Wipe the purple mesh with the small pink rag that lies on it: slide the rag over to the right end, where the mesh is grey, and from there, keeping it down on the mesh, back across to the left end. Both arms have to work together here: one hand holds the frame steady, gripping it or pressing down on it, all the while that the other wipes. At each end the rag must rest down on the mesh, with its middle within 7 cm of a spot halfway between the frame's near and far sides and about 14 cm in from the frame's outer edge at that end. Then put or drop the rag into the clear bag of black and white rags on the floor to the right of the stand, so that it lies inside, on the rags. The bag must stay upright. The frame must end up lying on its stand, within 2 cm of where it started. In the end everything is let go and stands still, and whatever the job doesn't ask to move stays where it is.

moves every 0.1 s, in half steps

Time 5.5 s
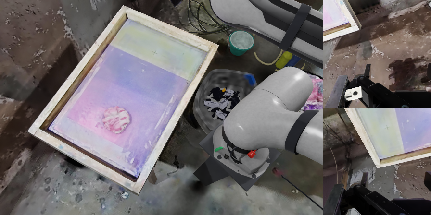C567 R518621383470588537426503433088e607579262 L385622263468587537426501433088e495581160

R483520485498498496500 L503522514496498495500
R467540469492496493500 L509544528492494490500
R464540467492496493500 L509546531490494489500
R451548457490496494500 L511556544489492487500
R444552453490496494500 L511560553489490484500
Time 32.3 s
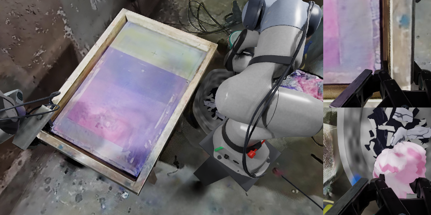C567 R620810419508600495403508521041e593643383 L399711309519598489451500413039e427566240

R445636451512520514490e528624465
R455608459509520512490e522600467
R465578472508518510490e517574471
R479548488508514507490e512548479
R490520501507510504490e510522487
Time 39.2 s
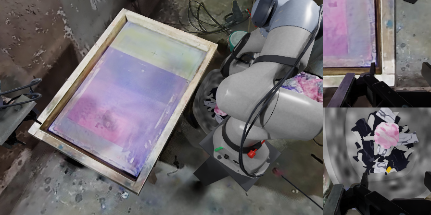C567 R611807411500600500405500531088e598639381 L396690308518598490451500413075e436559229

hold
hold
hold
hold
hold
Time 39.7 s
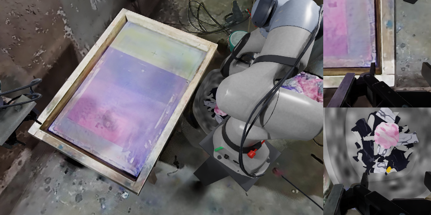C567 R611807411500600500405500531088e598639381 L396690308518598490451500413075e436559229

done
